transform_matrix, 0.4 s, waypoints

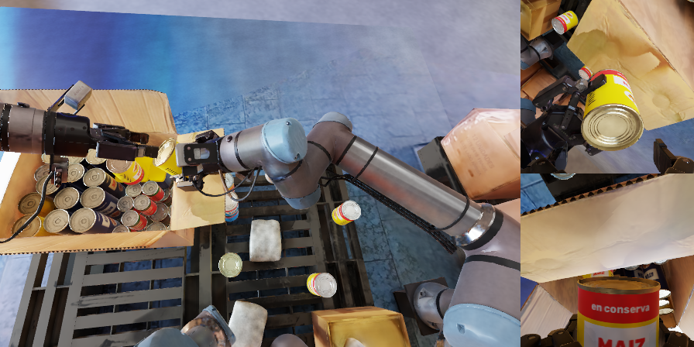R 480 328 561, 25 73 -64, -93 36 5, 74. L 497 366 636, 6 -84 -53, 73 40 -55, 87. Camera 208 215 1102, 38 -13 -92, -17 -98 7
right matrix: -0.267 -0.930 0.252 0.480 -0.579 0.364 0.729 0.328 -0.770 0.049 -0.636 0.561; gripper: 0.074
left matrix: -0.680 0.731 0.060 0.497 0.358 0.402 -0.843 0.366 -0.640 -0.552 -0.534 0.636; gripper: 0.087

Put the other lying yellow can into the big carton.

right gripper: 0.034
left matrix: -0.684 0.727 0.054 0.485 0.356 0.398 -0.845 0.337 -0.636 -0.559 -0.532 0.595; gripper: 0.088
